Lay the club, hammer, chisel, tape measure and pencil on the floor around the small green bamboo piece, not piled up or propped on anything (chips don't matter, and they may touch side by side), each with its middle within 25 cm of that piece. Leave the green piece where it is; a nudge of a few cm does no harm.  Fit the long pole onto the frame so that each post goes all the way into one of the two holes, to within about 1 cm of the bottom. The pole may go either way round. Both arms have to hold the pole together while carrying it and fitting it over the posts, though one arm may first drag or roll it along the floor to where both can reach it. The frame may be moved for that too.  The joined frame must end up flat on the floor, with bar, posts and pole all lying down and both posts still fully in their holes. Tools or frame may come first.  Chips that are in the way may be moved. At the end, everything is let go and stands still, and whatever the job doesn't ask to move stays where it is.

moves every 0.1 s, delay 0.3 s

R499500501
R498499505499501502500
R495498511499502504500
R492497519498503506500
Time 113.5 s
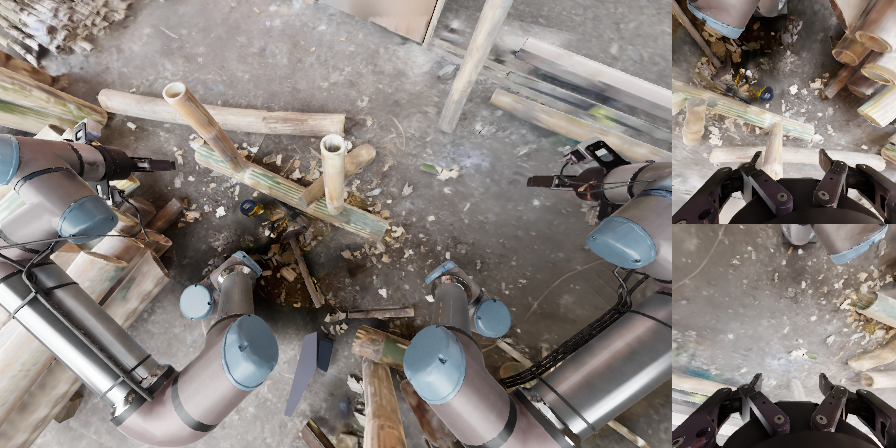C576 R638646314502590544400498509088 L373644332505588547400502507088

R487497528497504509500
R482497537495505511500
R476498546493506513500
R469501555491508514500
R460504563489509515500
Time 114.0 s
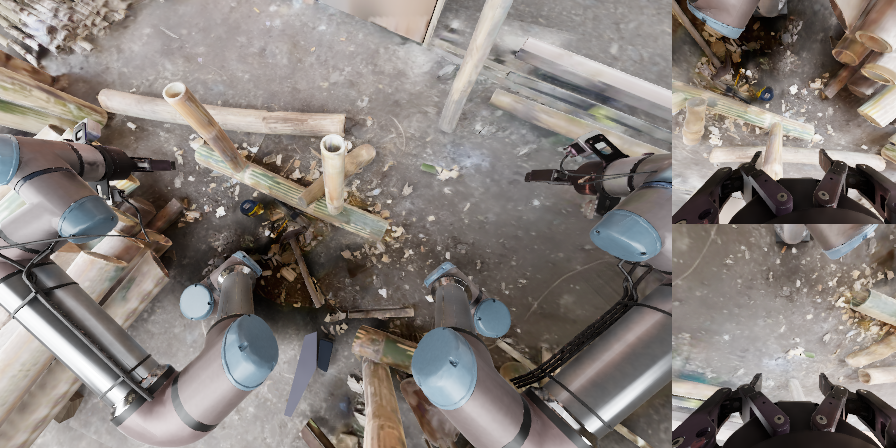C576 R636646319497591542401492511088 L373644332505588547400502507088

R450509570488510516500
R439515575486511516500
R427522579484512515500
R415529580482513514500
R402537579480513512500
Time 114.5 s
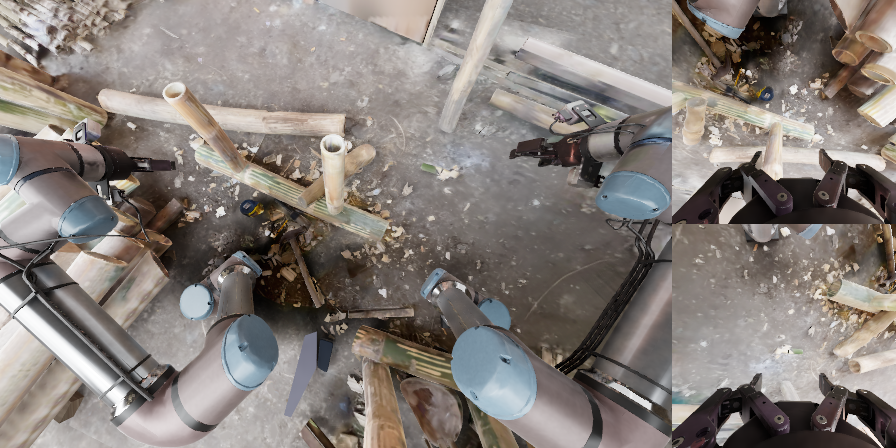C576 R626647335487593535404479520088 L373644332505588547400502507088

R420531560485510508500
R411537556484510506500
R400543552483511505500
R384552550481512504500
R405543538485509502500
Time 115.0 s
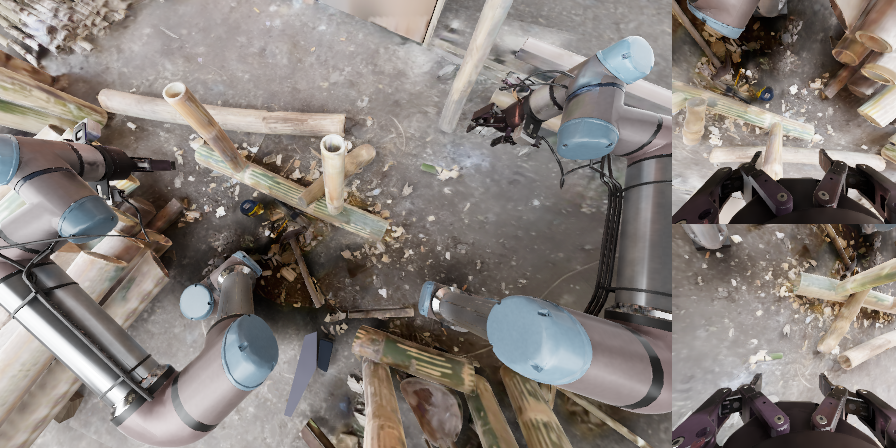C576 R600656359477595519412471538088 L373644332505588547400502507088

R395550533484510501500
R387556526484510499500
R409546519488508499500
R398553513487509498500
R392557507487509497500
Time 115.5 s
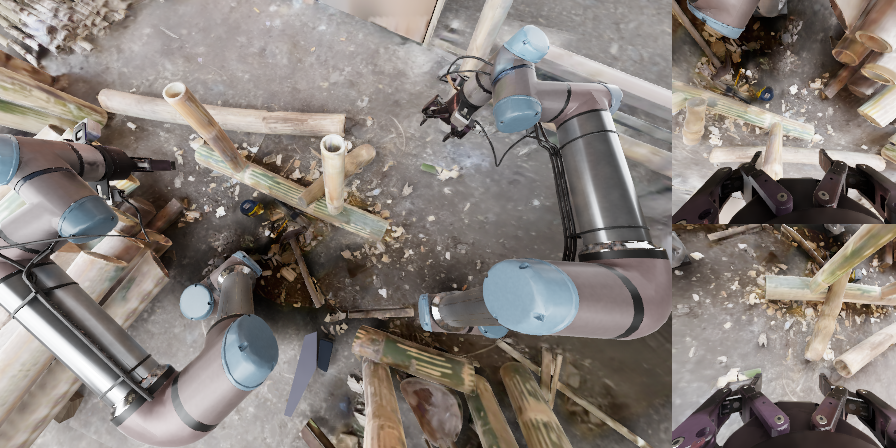C576 R570670372475597505418476552088 L373644332505588547400502507088

R383564500486509496500
R407551498489507496500
R407553492489507495500
R412552488490507495500
R413553484491507495500
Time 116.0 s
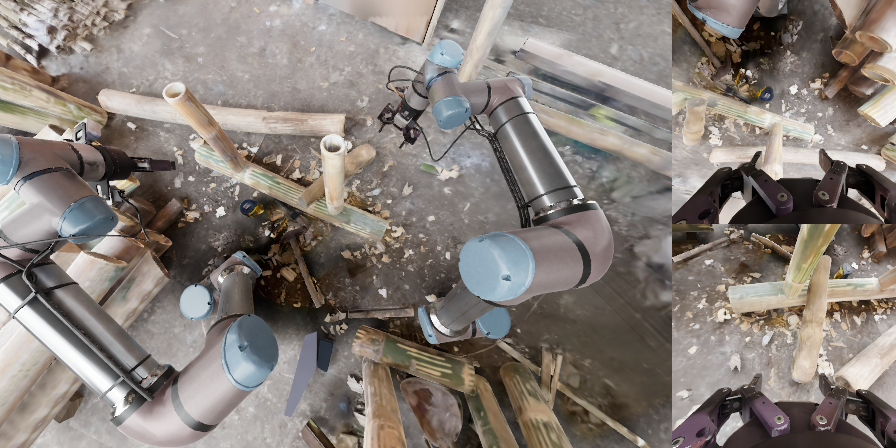C576 R538687375477597493423487562088 L373644332505588547400502507088

R419550482492506495500
R431543482493505495500
R449532486495504496500
R467521490497502497500
R481513494
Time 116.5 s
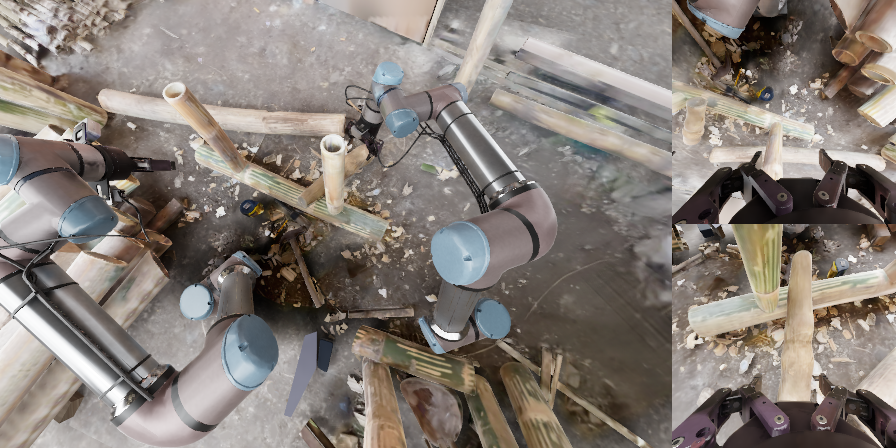C576 R516700372481597486426496567088 L373644332505588547400502507088

R490507497
R495504499
R497502500
hold
hold
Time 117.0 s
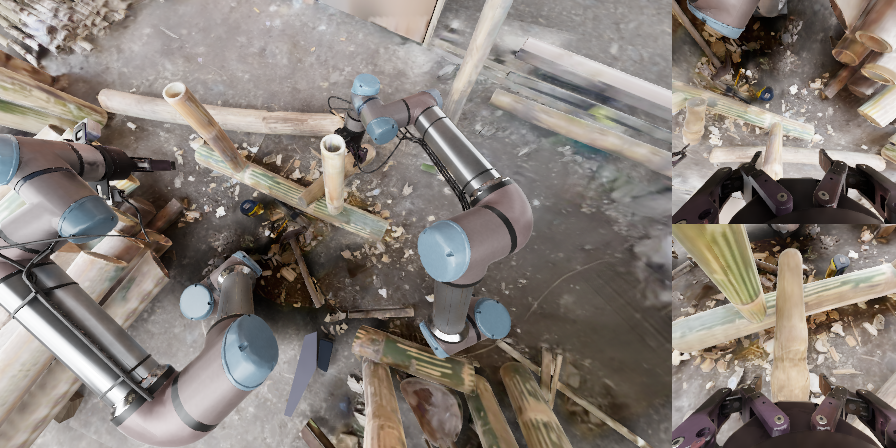C576 R506707369484597483428500569088 L373644332505588547400502507088

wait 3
R496520498
R489559491499500501500
R485578487
R487570487
R490550489
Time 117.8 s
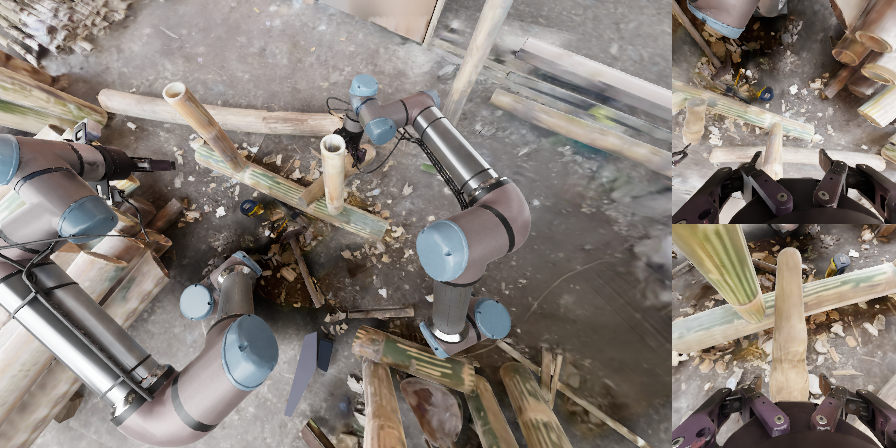C576 R505708369484597483428500569088 L373644332505588547400502507088

R495529493
R497515496
R499508498
R499504498
R499502499
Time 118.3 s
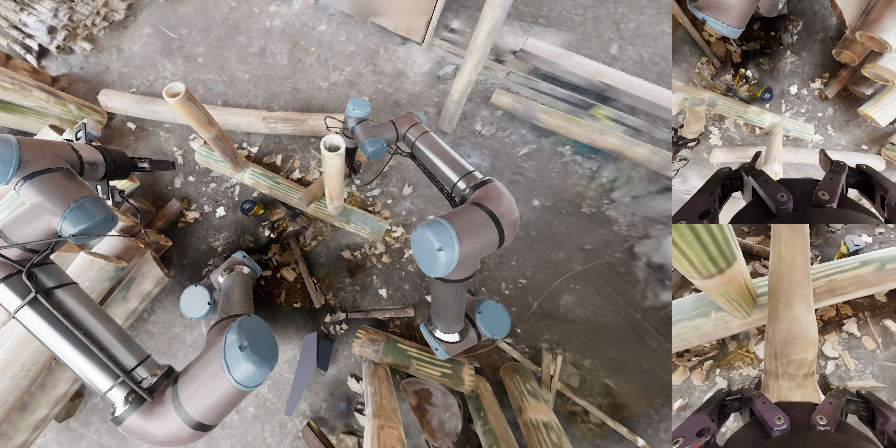C576 R501725366483597482428500569088 L373644332505588547400502507088

hold
hold
hold
hold
R501499500500500500460
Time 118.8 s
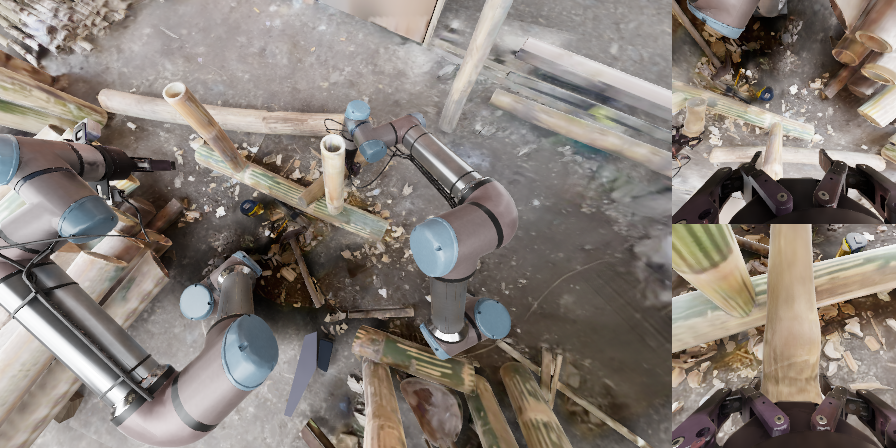C576 R501727366483597482428500569088 L373644332505588547400502507088

R501499500500500500460
R501499500500500500460
hold
R500499501500500500460
R500499501500500500460
R500499501500500500460
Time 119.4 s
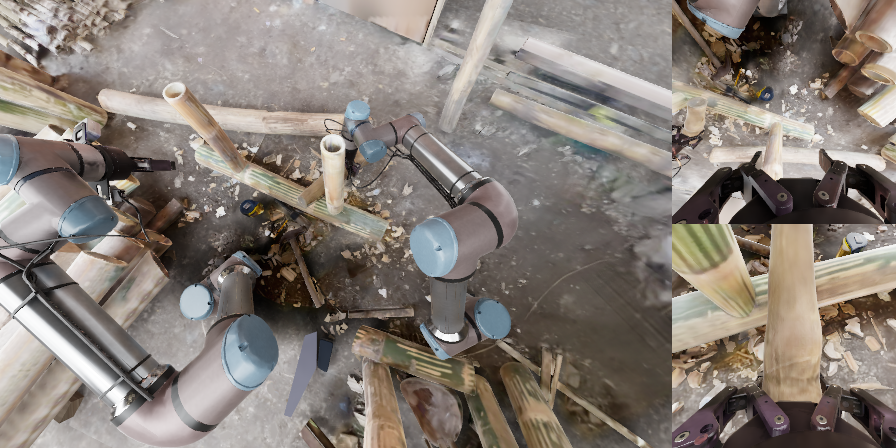C576 R501727366483597482428501569079 L373644332505588547400502507088

hold
hold
hold
hold
R500489500
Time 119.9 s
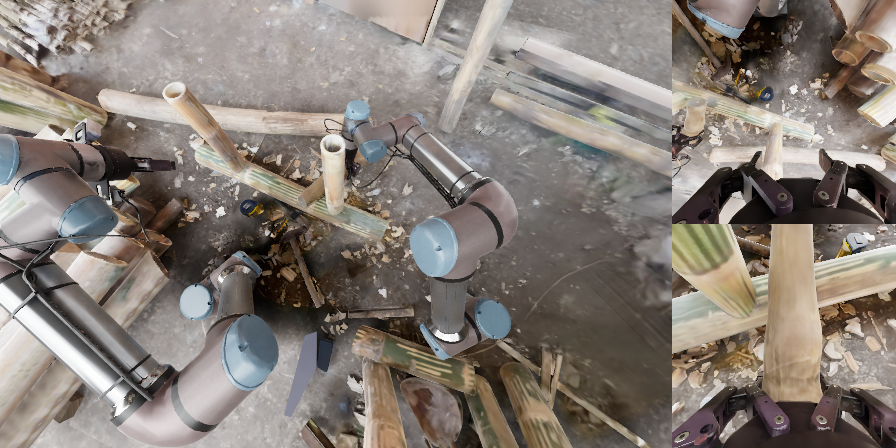C576 R501727366483597482428501569079 L373644332505588547400502507087

R500478500
R503467502
R505457505
R513449514
R521445522
R528442529
R533440534
R536439537
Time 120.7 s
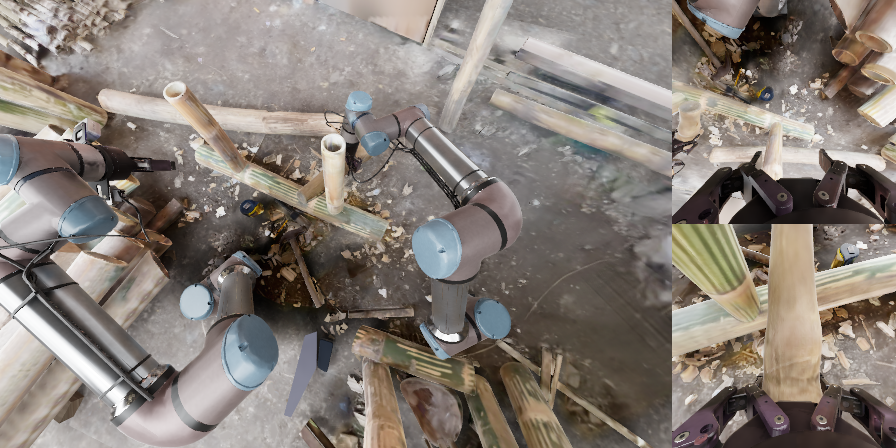C576 R502718367483597481428501569079 L373644332505588547400502507087

R537439538
R529455529
R520471519
R512483511
R506492505
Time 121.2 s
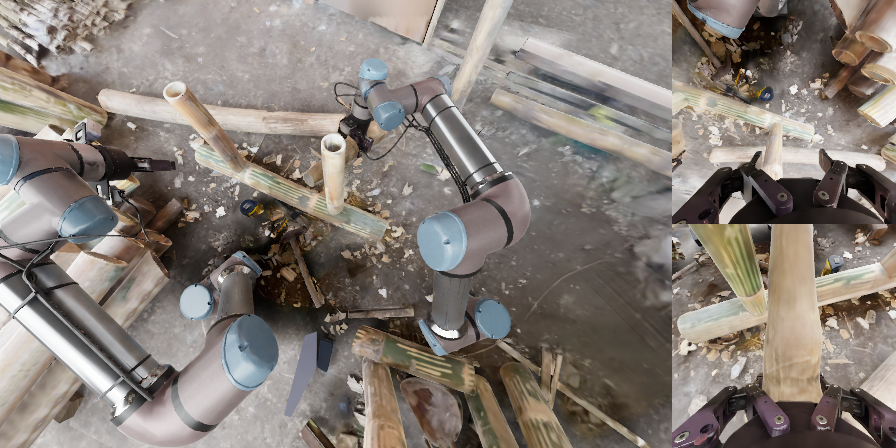C576 R513699379483597482428500569079 L373644332505588547400502507087

R503497502
hold
hold
hold
R499501499
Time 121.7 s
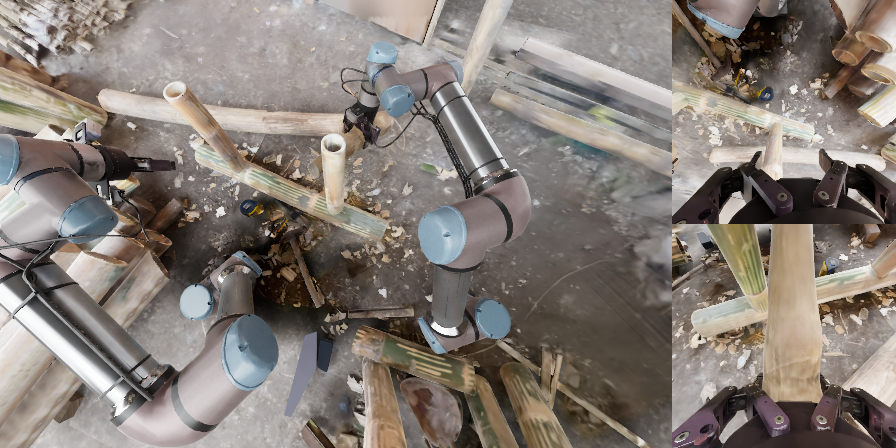C576 R516694381483597482428500569079 L373644332505588547400502507087

R505502500498501502490
R522505502493505505490
R546507505487511511490
R574507508479518518490
R599503511474525526490
R619494515471533533490
R632486520471540539490
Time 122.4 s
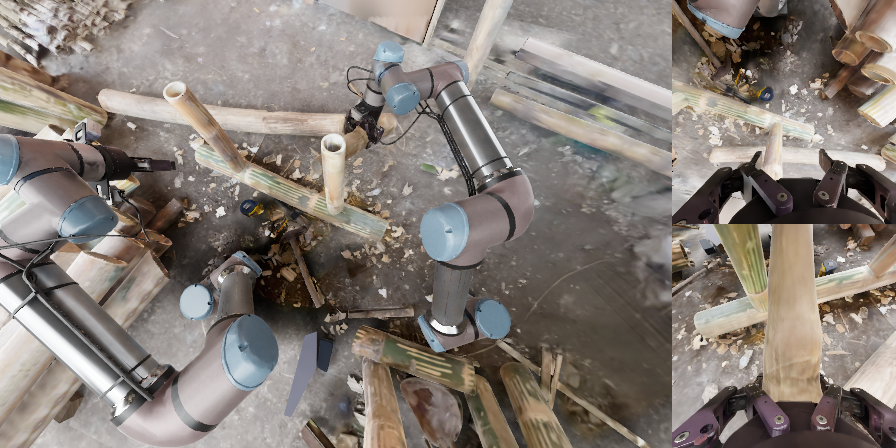C576 R523696382477594476431502573079 L373644332505588547400502507087

R604485517478533532490
R607478521481537534490
R609473525484539534490
R613470527486541534490
R609471527489539531490
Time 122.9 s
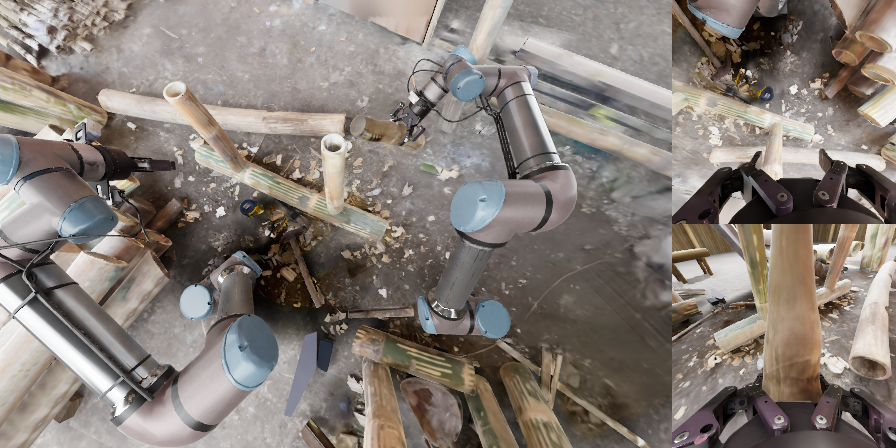C576 R554695386442574466455506589079 L373644332505588547400502507087

R588476522492532524490
R561483515495522516490
R536489509497513509490
R519493505499507505490
R509495502500503502490
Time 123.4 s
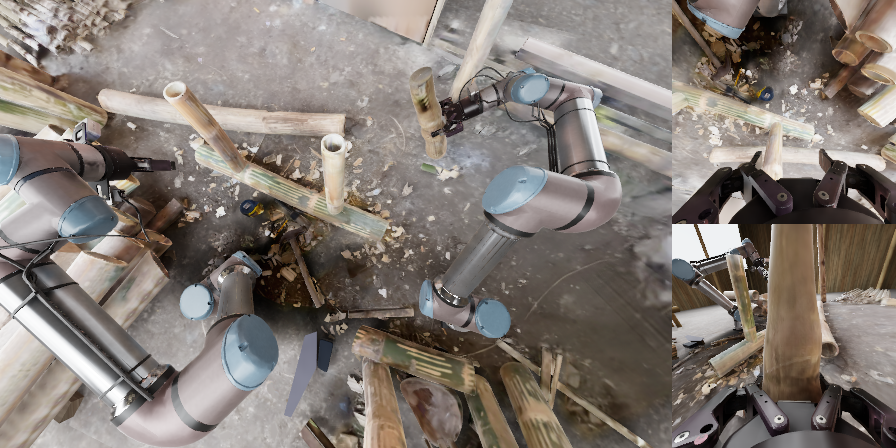C576 R587688394411545488492510599079 L373644332505588547400502507087

R504496501
R502497500
R500497500
R500498500
hold
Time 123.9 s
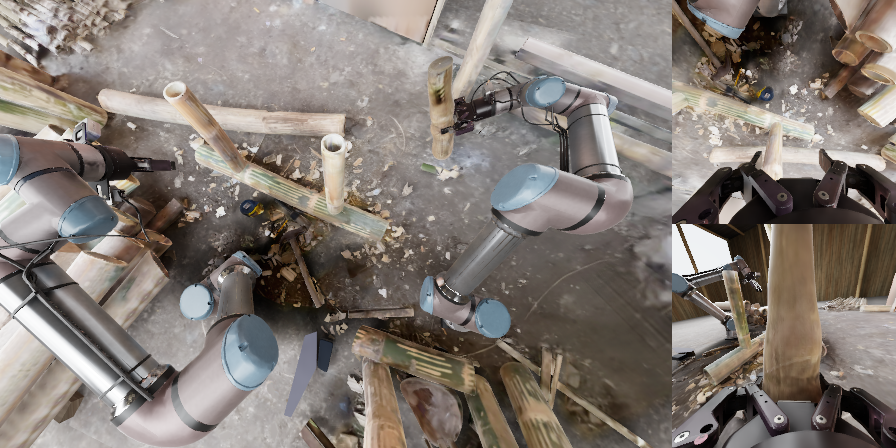C576 R592686395409541493497511599079 L373644332505588547400502507087

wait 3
R500502499501499499490
R503507494505496497490
R509514487512492494490
R516523479520486489490
R524532472529479485490
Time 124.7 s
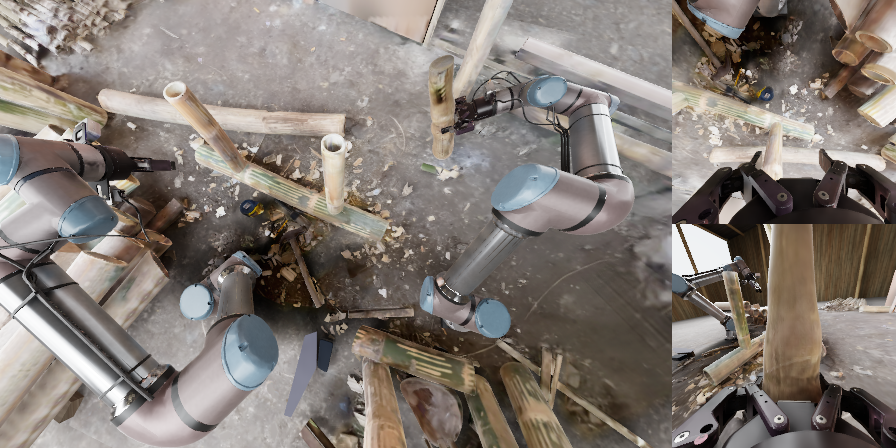C576 R592686395409541493497510599079 L373644332505588547400502507087

R534540466535473481490
R543547462541467477490
R553551460544462473490
R562554459545458470490
R570553460544454467490
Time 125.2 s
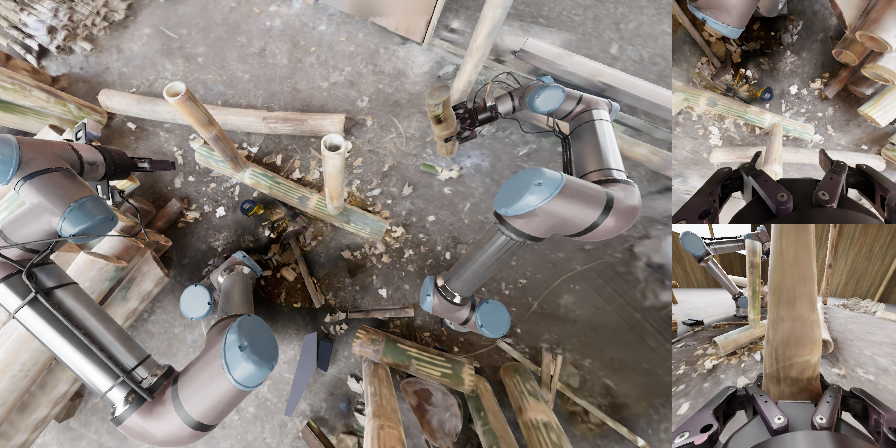C576 R597693388416554490481490598079 L373644332505588547400502507087

R576550461542452465490
R581544463538451463490
R583537465534452462490
R582529467529454463490
R578521469524457464490
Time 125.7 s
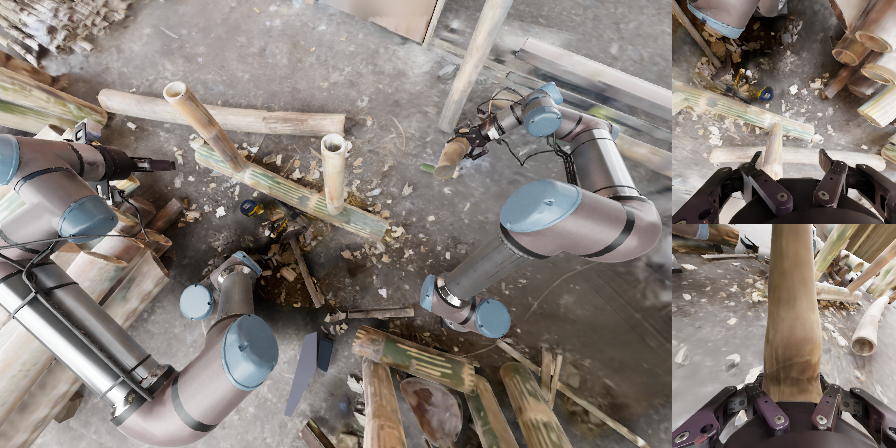C576 R615709376443581490436463567079 L373644332505588547400502507087

R571513472519462466490
R562507475514468470490
R551503479510474475490
R538501484506482481490
R525500490504488488490
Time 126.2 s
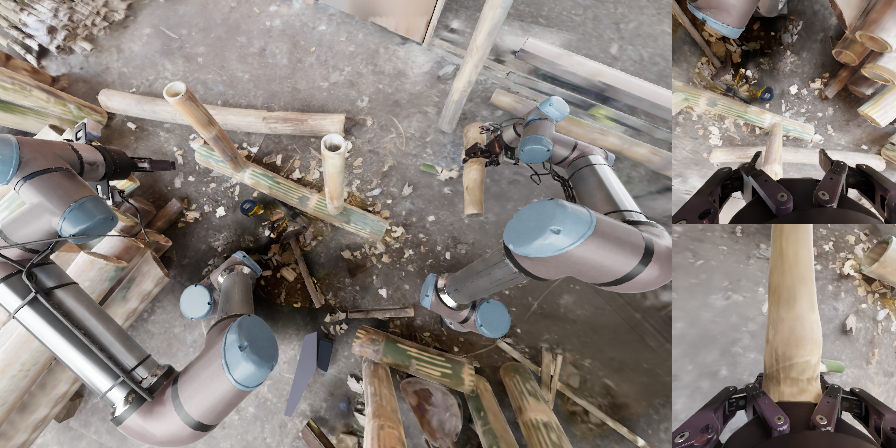C576 R638717366480598499404481519079 L373644332505588547400502507087

R515500494502494493490
R508500497501497496490
R505500499
R503500499
R502500500
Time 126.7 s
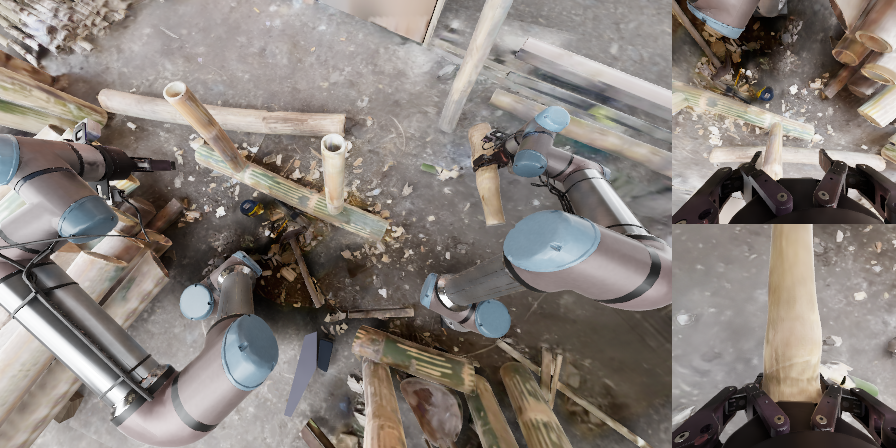C576 R648718361498600504400498500079 L373644332505588547400502507087

hold
hold
R501518501
R500550501
R500567500
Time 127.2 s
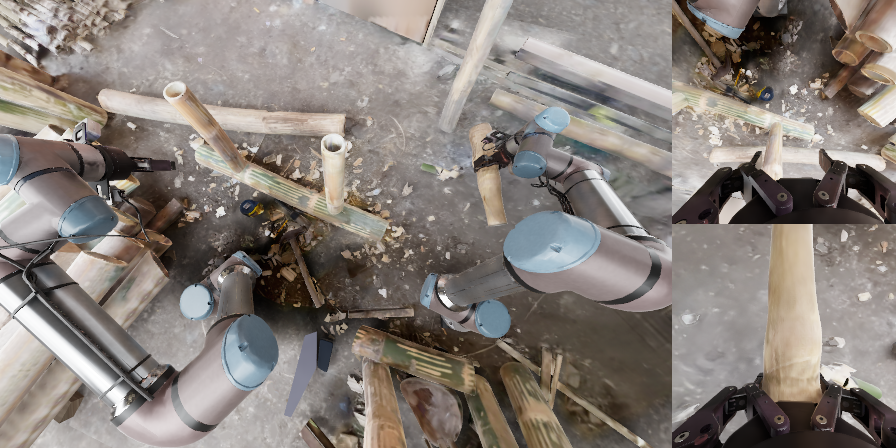C576 R649717361500600504400500499079 L373644332505588547400502507087

R499561499
R499544499
R499526499
R499514499
R499507499
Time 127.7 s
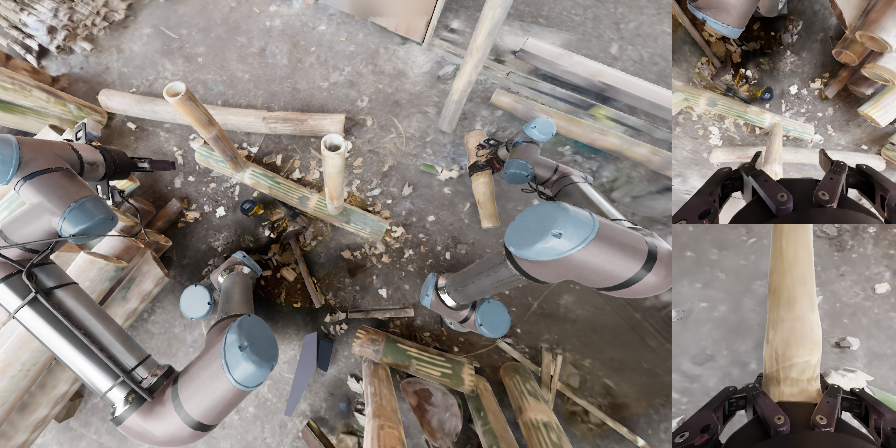C576 R650729361500600504400500499079 L373644332505588547400502507087

R499504499
R499502499
hold
hold
hold
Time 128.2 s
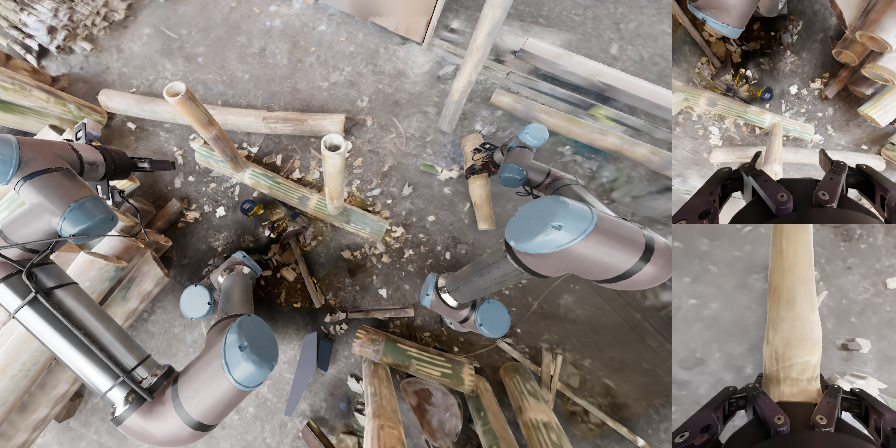C576 R650734361500600504400500499079 L373644332505588547400502507087

hold
R500500500
R500501500
R500502501
R500503501
R501504501
R501503501
R500504500
R500504500
R500504500
R500504500
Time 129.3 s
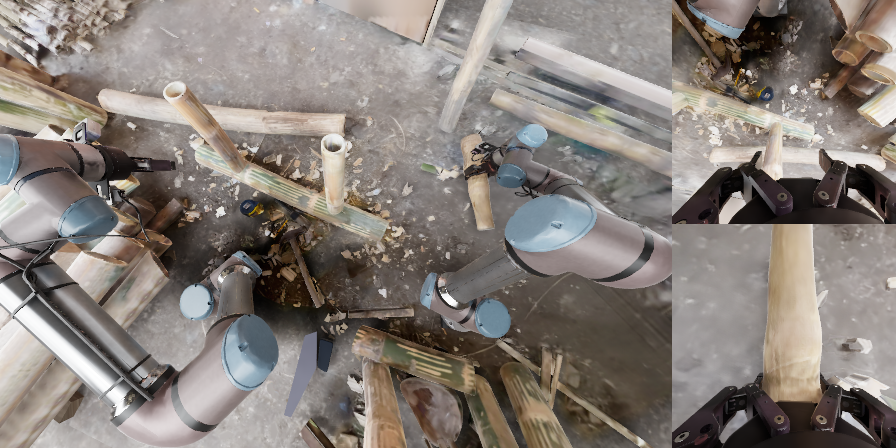C576 R649735361500600504400500499079 L373644332505588547400502507087

R500504500
R500504500
R500504500
R501504501
R501504501
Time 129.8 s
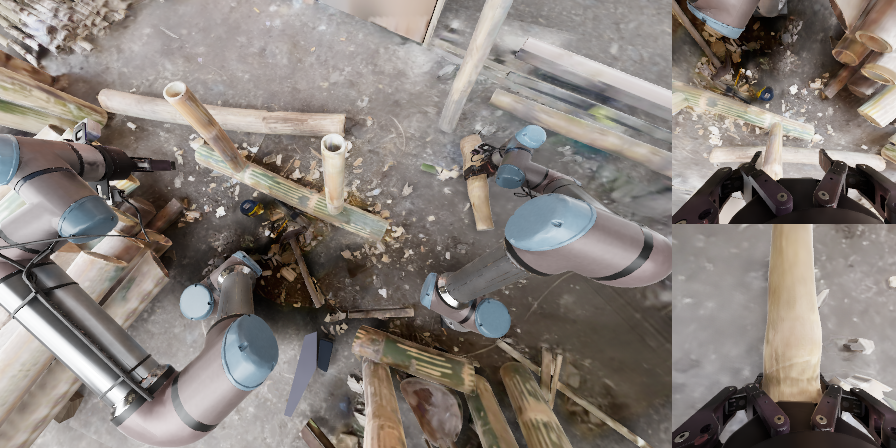C576 R649736361500600504400500499079 L373644332505588547400502507087

R501504501
R500504500
R500503500
R500504500
R500504500
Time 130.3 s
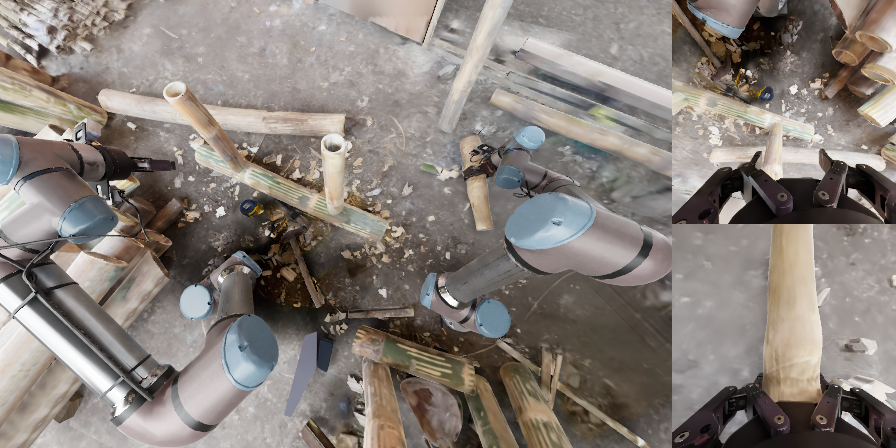C576 R649737361500600504400500499079 L373644332505588547400502507087

R500505500
R500505499
R500500500
hold
R500499499
R500498499
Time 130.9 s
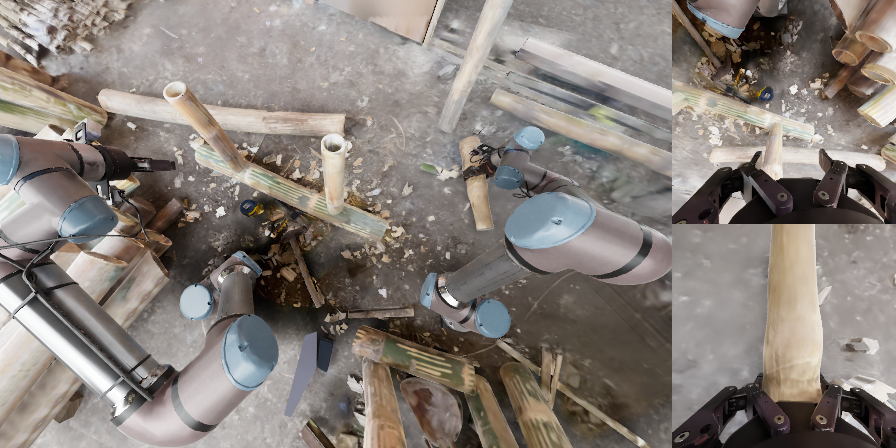C576 R649738361500600504400500499079 L373644332505588547400502507087

R500498499
R500498499500500500514
R500498500500500500509
R500498500500500500509
R500498500500500500509
R500499501500500500508
hold
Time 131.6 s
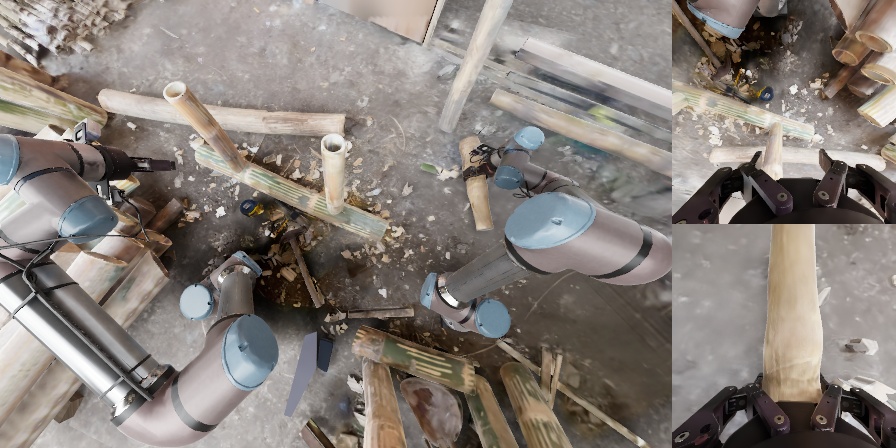C576 R649738361500600504400500499079 L373644332505588547400502507087

hold
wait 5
R500479499
R500458500
R498438497
R496424494
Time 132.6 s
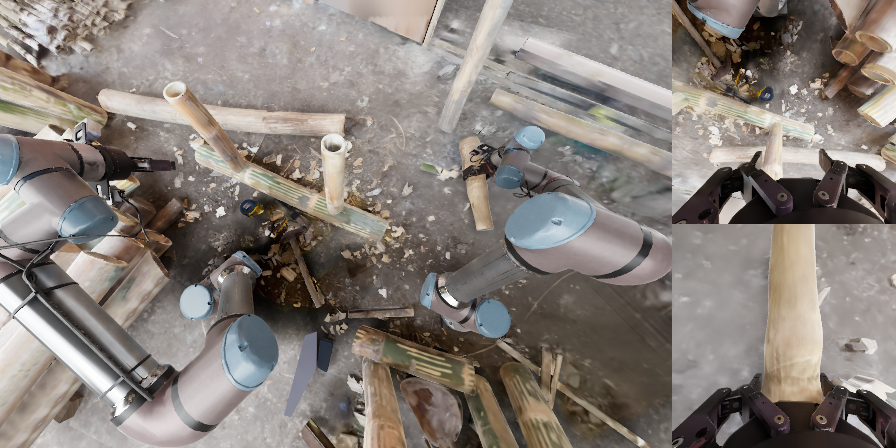C576 R649737361500600504400500499088 L373644332505588547400502507087

R491421485
R486420477
R481422469
R477424463
R474425460
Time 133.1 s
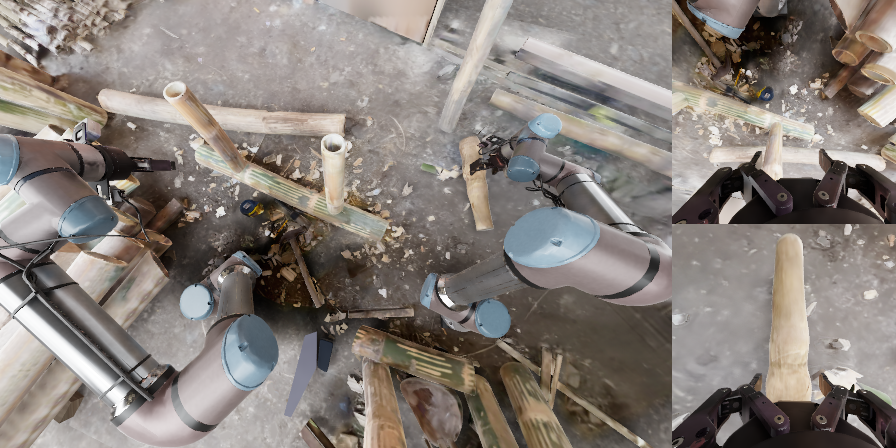C576 R648718359499600504400499499088 L373644332505588547400502507087

R473426457
R472427456
R472427456
R479444466
R485461476
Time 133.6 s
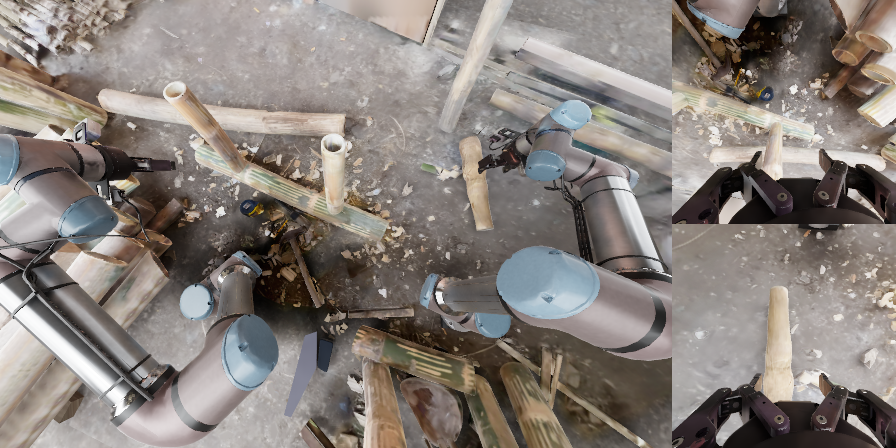C576 R642698349499600504400499499088 L373644332505588547400502507087

R492477486
R496488493
R498493497
R499496498
R499497499
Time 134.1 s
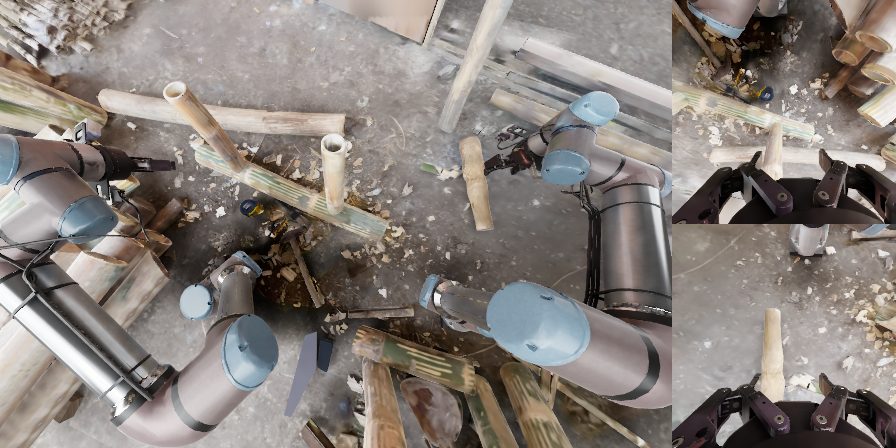C576 R636683340499600504400499499088 L373644332505588547400502507087

hold
hold
hold
hold
hold
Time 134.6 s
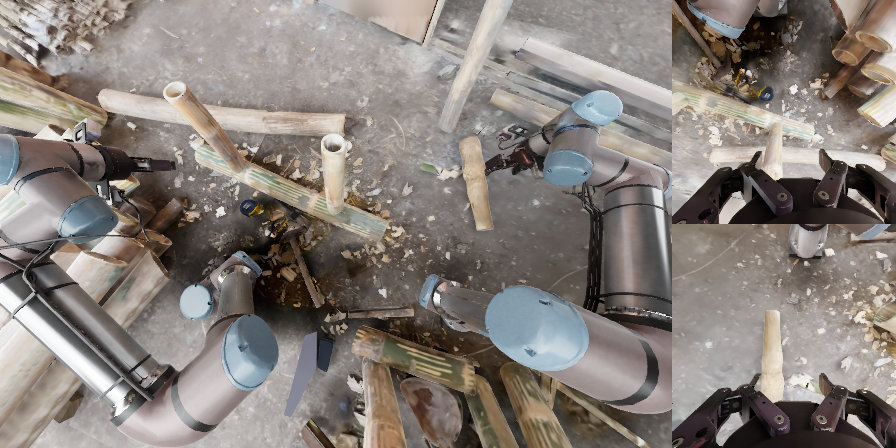C576 R635682339500600504400500499088 L373644332505588547400502507087

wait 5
R493498505502498500500
R472490516506494500500
R438476531513487502500
R396458544521479504500
R407460538519481504500
R372445539524475506500
R401456527519481505500
R363440521524474508500
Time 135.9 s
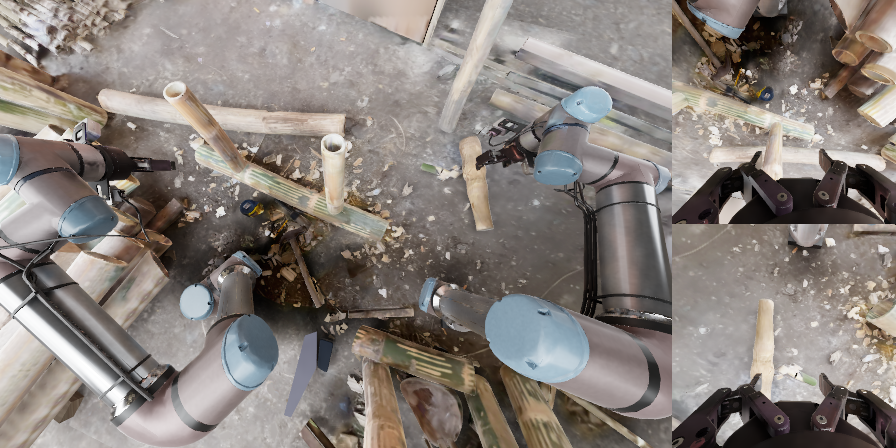C576 R620677348497599515401499488088 L373644332505588547400502507087

R392452513519479507500
R353433501524471511500
R385446496518477509500
R351428479522470513500
R385443479517477510500
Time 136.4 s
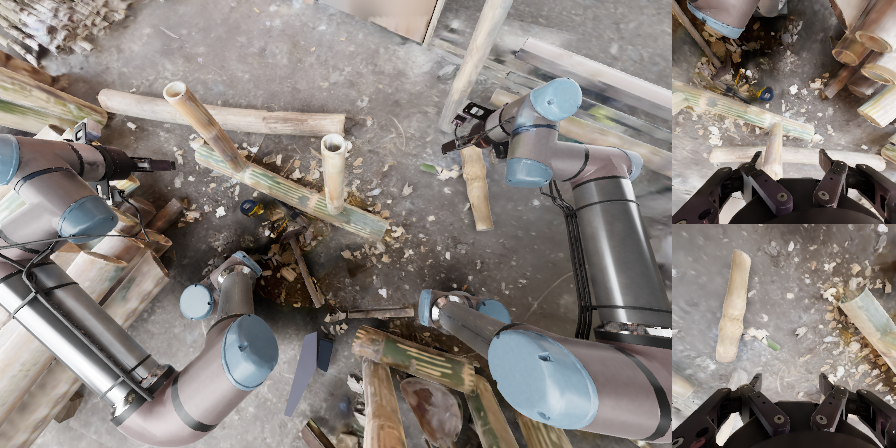C576 R585662356485593534407498464088 L373644332505588547400502507087

R358427458520470514500
R392443463515477511500
R373430443518472514500
R406446453513479511500
R397438438514476513500
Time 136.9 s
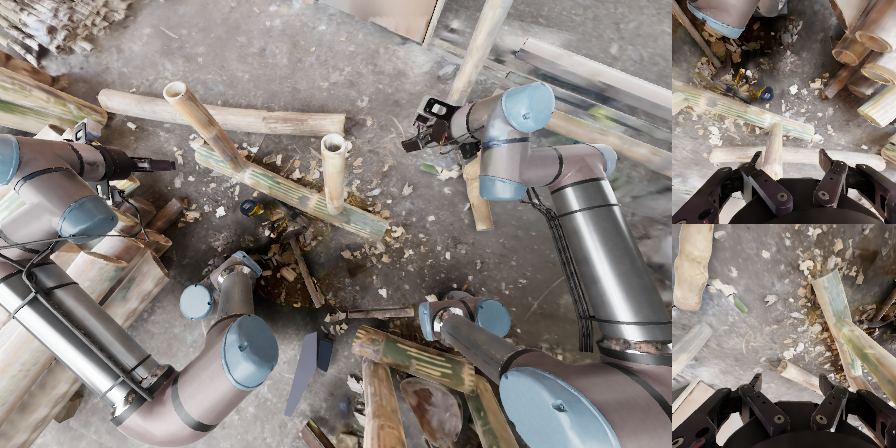C576 R549645351466583544419497442088 L373644332505588547400502507087

R403439432513476513500
R425452444510481510500
R441461452508484508500
R464474468506490505500
R479484480504494503500
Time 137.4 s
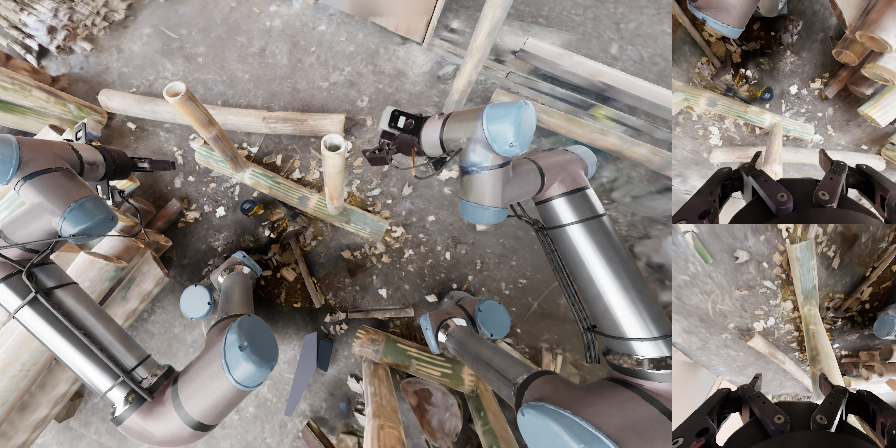C576 R517628336445571545436498423088 L373644332505588547400502507087

R489490488502497502500
R495494494
R498496496
R499497498
R500498499
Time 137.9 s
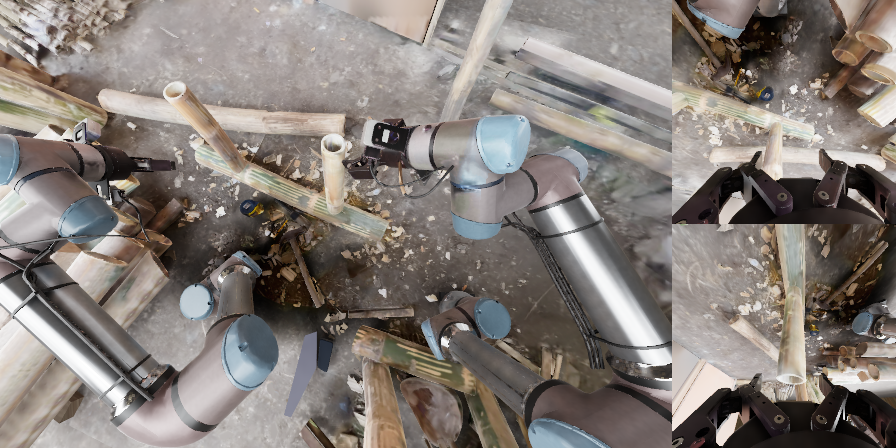C576 R506620326437565542445500417088 L373644332505588547400502507087

hold
hold
hold
hold
hold
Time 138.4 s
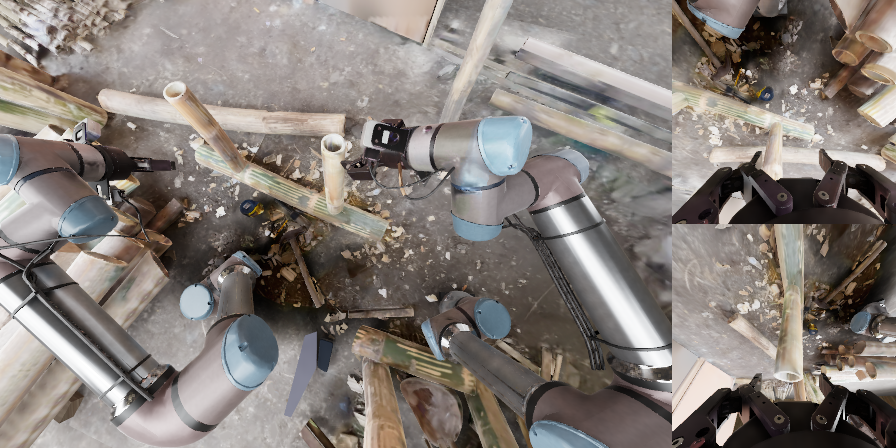C576 R505619326436564542445500417088 L373644332505588547400502507087

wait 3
R487513511
R461538526
R447551532
R452546527
R465534518
R479521509
R489511504
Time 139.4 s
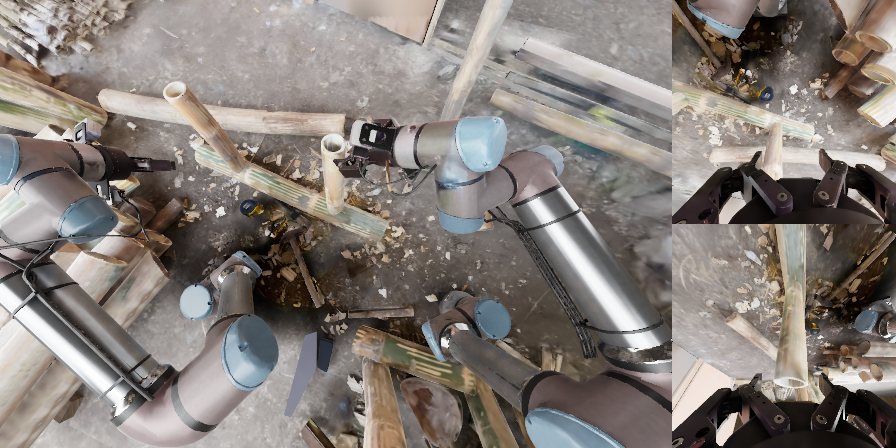C576 R499626331436565542445500417088 L373644332505588547400502507087

R494506501
R497503500
hold
hold
R501499499
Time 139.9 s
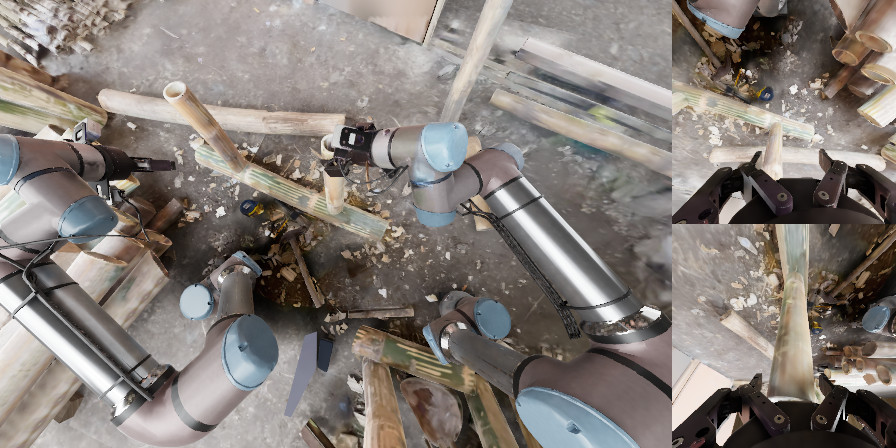C576 R492633334436564542445500417088 L373644332505588547400502507087

R502498499
R502498499
R502498499
R501498499
hold
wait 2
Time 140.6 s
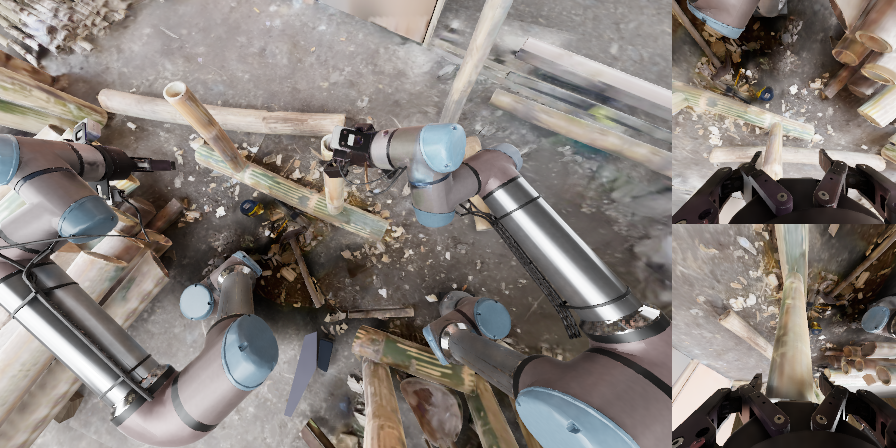C576 R492633334436565542445500417088 L373644332505588547400502507087

hold
L501492511503501500500
L506473537509505500500
L516449571517510500500
L529428599524515499500
L527438585520513499500
L536436587521515497500
L534448571517512497500
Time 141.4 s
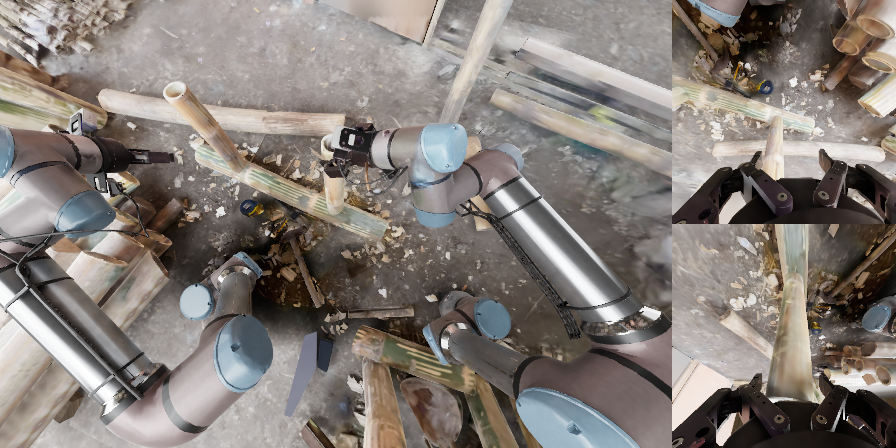C576 R492632334436564542445500417088 L374638339507585552401502511087

L526462551513509498500
L518476533508506498500
L510486518505503499500
L506493509502502500500
L503496504
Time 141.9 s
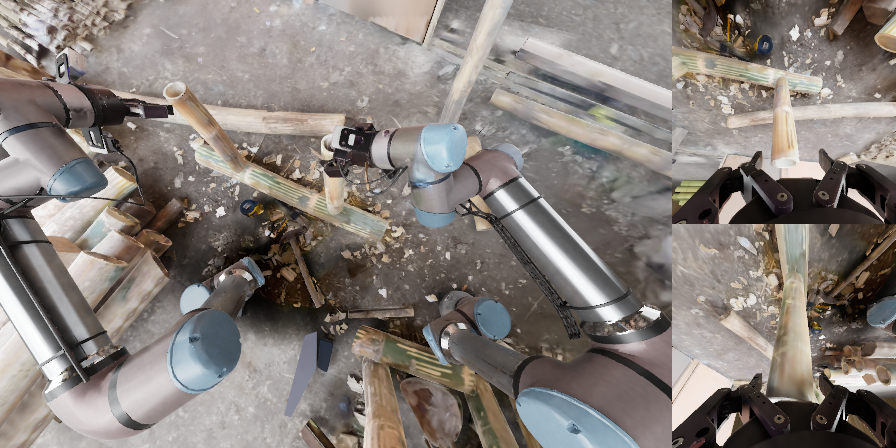C576 R492633334436564542445500417088 L384620364517572567403500525087

L502498502
hold
hold
hold
hold
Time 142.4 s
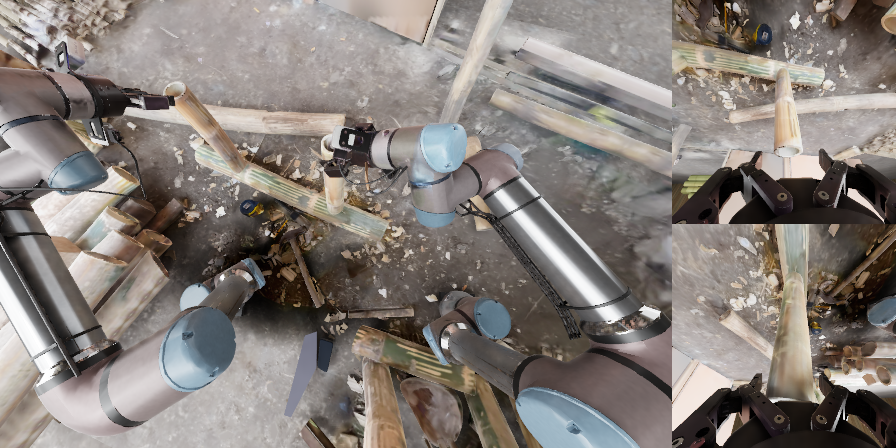C576 R492633334436564542445500417088 L385619366519571568404500527087

hold
L500509509
L505529529
L512549547
L516556551
L514546541
L511532527
L507518515
L504510507
